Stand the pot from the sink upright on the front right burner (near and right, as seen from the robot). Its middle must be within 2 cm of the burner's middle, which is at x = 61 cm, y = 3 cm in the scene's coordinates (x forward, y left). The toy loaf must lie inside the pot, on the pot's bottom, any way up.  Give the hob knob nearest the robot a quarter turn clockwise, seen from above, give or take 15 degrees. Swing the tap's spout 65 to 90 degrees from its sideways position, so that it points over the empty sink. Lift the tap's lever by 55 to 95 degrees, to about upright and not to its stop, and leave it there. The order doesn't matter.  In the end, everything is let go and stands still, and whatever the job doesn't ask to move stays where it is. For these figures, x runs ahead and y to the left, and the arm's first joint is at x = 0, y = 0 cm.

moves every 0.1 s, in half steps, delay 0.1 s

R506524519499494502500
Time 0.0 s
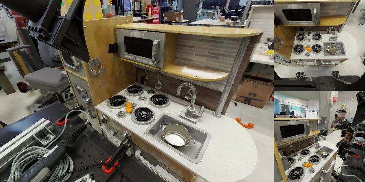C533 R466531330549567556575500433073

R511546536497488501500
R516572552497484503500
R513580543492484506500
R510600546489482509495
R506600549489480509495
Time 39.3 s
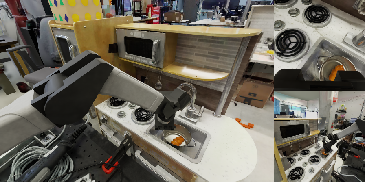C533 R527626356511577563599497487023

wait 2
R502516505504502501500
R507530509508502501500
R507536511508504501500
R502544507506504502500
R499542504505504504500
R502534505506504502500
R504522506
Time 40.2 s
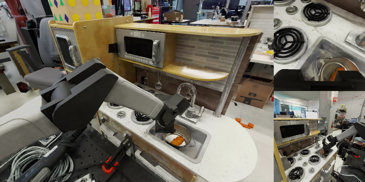C533 R528632357511575566599496487023

R504518506
R504518506
R501522503
R497526501
R494526500
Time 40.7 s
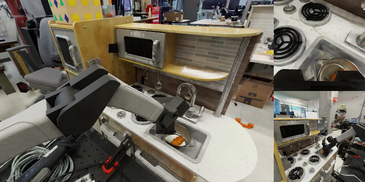C533 R529634359512573567599495487023

R496520501
R496512501
R497508501501502504476
R496506501501502504476
R496508499501502504489
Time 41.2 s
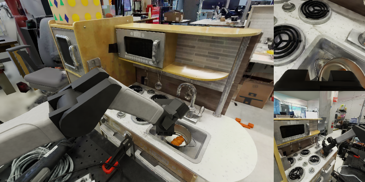C533 R529636359512573567599495487008

R492508497499502504495
R492510497499502504495
R492508497499502504495
R493508495
R493508495
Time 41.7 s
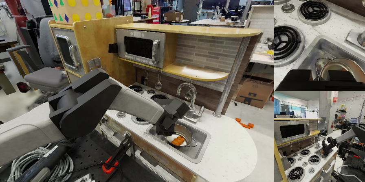C533 R529636359513573567599496486005

R495508496
R495508496
R495508496
R495508496
R495508496
R495508496
R495506496
R495506496
R495506496
R495506496
R496506494
R496506494
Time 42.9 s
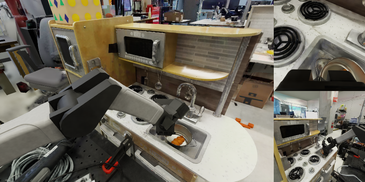C533 R529636359512573568599496486005

R496506494
R498504495
R498504495
R501504503497516503495
R504504512497530503495
R511502517497542501495
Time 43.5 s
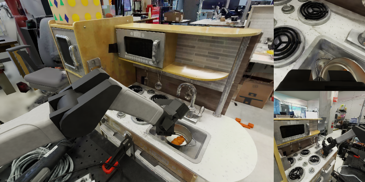C533 R529637359513572568599497484005

R516500520496550499495
R518498521496554499495
R519496517496556501495
R523496514497558501495
R525496513497556501495
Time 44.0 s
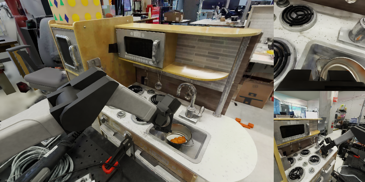C533 R530637364530573561591497459005

R523496508497544501495
R525498507498540499495
R525498507498538499495
R522498503498534499495
R518498504497532501495
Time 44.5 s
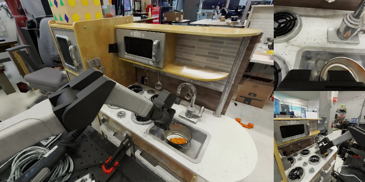C533 R534637366545573552578497437005

R513498505497530501495
R515498505497528501495
R511498504497526501495
R508498503497518501495
R503498499497512501495
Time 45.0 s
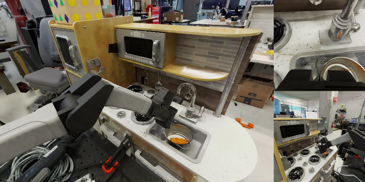C533 R536637368553573544567496426005

R501498498497506501521
R501498498497504501521
R501498498497504501519
R507490505
R514474513504500495500
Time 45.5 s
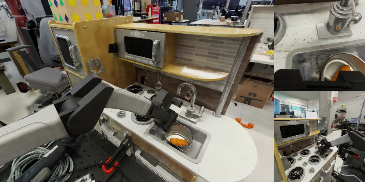C533 R534641365552576539564496423027

R519466519507500492500
R517468519507498492500
R514476515506498494500
R512476515506498496500
R512476515506498496500
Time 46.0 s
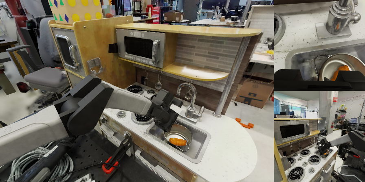C533 R535640366552576539563496423026

R511480512506498496500
R506486508
R504490508
R502490505
R503492503
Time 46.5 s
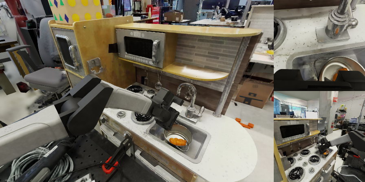C533 R536638367554575540563496423026

R502492505
R501492503
R501492503
R501494503
R502494501
R502494501
R502494501
R502494501
R502494501
R502494501
R502494501
R502494501
R502494501
R502494501
R493494495498488499500
R486494491496474499500
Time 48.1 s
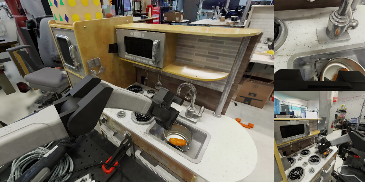C533 R536638367553574541564496423026

R479496486494460498500
R481498489496452499500
R486502485496450499500
R492504480496448499500
R491506478496448499500
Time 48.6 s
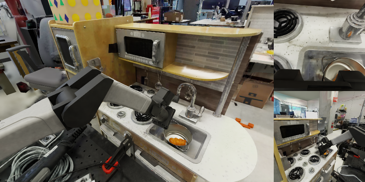C533 R532636367542576550580496440026

R487508476494448498500
R482510479493460502500
R476514477490460503500
R473516474490460503500
R478514473490466503500
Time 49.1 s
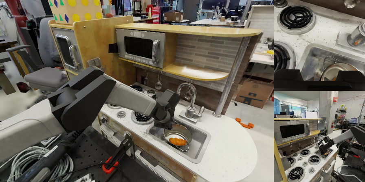C533 R531635365529575560593493463026

R485512476492476504500
R491510478494486504500
R491510482494492504500
R494508485497496503500
R496506486
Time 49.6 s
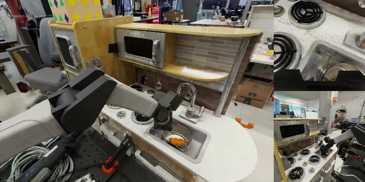C533 R529636364522576561596493475026

R498506489
R498506489
R498504493
R499504497
hold
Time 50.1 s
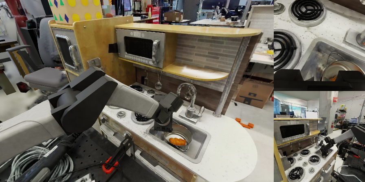C533 R529636362521577561597494475026

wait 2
R500512500
R503520499500498500500
R503526499
R504530499
R501540496
R494556492
R486570485495498507500
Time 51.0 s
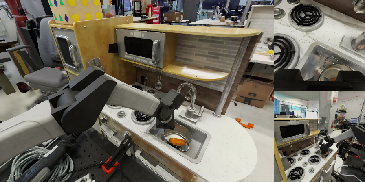C533 R532633364522575562597491476026

R481580483495498509500
R477582479492498510500
R474580478492500510500
R475574481492500510473
R477570481493500508473
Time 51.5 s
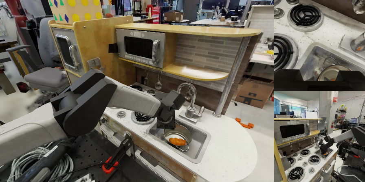C533 R533634364522574563597491477019

R477570481493500508487
R479570482493500508495
R479568482493500508495
R476566479493502508495
R472566476490502509495
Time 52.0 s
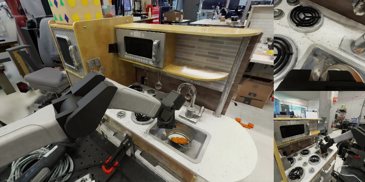C533 R533634366522574564597490478005

R473566474490502509495
R473564474490502509495
R473564474490502509495
R473564474490502509495
R473564474490502509495
R473564474490502509495
R473564474490502509495
R475564474490502509495
R475564474490502509495
R475562474490502509495
R475562474490502509495
R475562474490502509495
R500500500500500500495
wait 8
R500502500500500500525
R500502500500500500525
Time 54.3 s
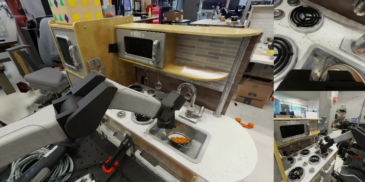C533 R533634366522573565597491478006

R500502500500500500522
R502496501
R505488504
R507486505
R507486505
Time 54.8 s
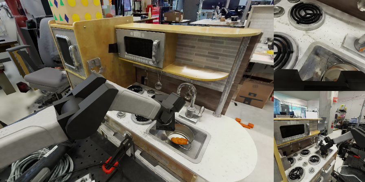C533 R532637365521574564597492478030

R504488499499500497500
R500492494494502498500
R498498493492502497500
R497502490490502499500
R494504492492502499500
R494508494492502499500
R495506496494502500500
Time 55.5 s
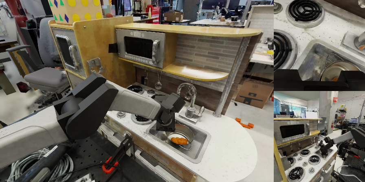C533 R532637364522576562597490478030

R494504498494500500500
R494504498
R494502500
R497500503
R497500503
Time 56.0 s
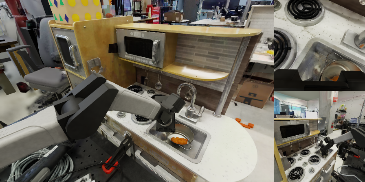C533 R532638363522577560597490477030

hold
hold
R501498504
R501498504
R500498506
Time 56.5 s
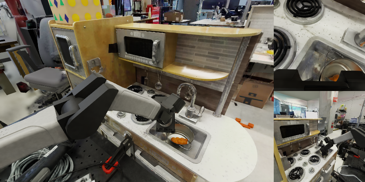C533 R532638362522578559597490477030

R499500504
R499500504
hold
hold
hold
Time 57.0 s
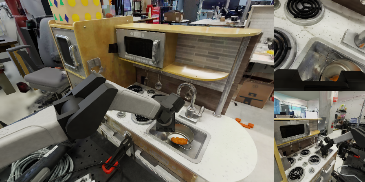C533 R532638363522577559597489477030

hold
R500506500
R500512500
R500516500
R500520500
R498522499
R498522499
R498520499500500500495
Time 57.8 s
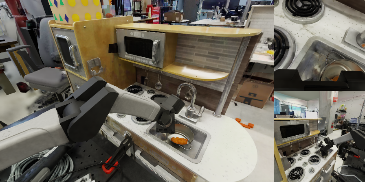C533 R532640363522577559597489477030

R500520500500500500495
R502514501
R502508501
R498504499
hold
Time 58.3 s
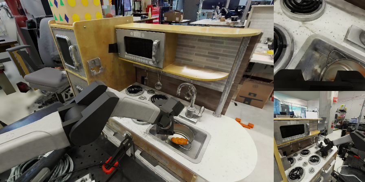C533 R533643363523577559597489477024

R499504497
R499504497
R499504497
R498504499
R498502499
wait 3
R498500499500500500488
R498500499500500500488
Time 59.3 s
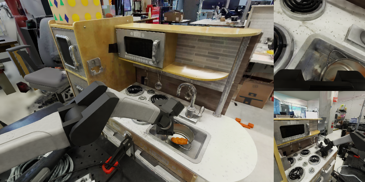C533 R532643363522577559597489477021

R498500499500500500494
hold
hold
hold
hold
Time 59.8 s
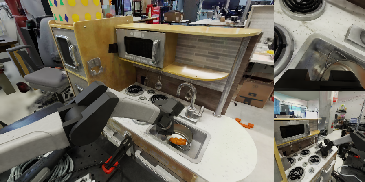C533 R532643363522577559597489477011

R500498500502500501488
R504496501503500499488
R504494501503502499493
R504494501502502501493
R502494501502500501493
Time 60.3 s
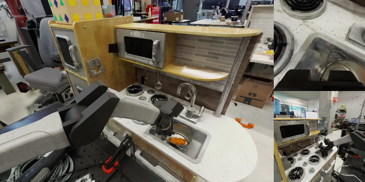C533 R532644362523577559597489477007

R500494500
R500496500
R500494500
R500494500
R500496500
R499496502
R499496502
R499496502
R499496502
R499496502
R499496502
R499496502
R499496502
R496482499
R493468495
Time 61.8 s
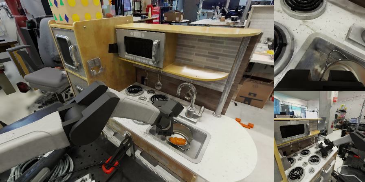C533 R532644362522577560597489478007

R493440495
R508412501
R522376510504502489492
R530354510504504489492
R548350514512510479492
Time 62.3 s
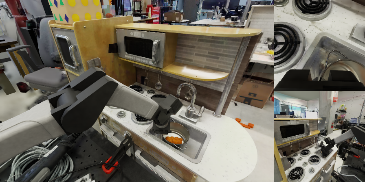C533 R526637360517579558598495480008

R566356518519516470492
R579386521528522463492
R598412523533526454492
R611428522537530449492
R619428518540534446492
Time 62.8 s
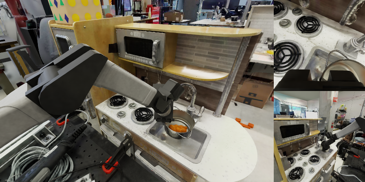C533 R530621363526572564596489473008

R628416521541536442492
R631410524544536439492
R608422518534528450492
R592448515530526457492
R578476508524524466492
